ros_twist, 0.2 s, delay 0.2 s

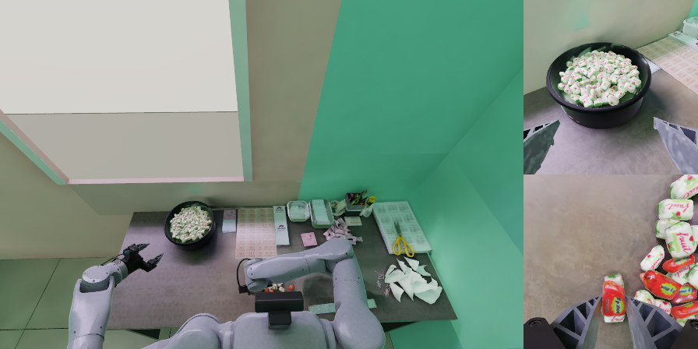R 223 59 42, 0 -1 -100, 19 -98 0, 18. L 360 493 202, 70 -41 -58, -52 -86 -2, 83. Camera -56 46 1220, 63 -2 -77, -2 -100 1

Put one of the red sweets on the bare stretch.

right_twist: {linear: {x: -0.001, y: -0.001, z: -0.005}, angular: {x: -0.01, y: 0.01, z: 0.00}}
right_gripper: {position: 0.000}
left_twist: {linear: {x: 0.000, y: 0.000, z: 0.000}, angular: {x: 0.00, y: 0.00, z: 0.00}}
left_gripper: {position: 0.083}
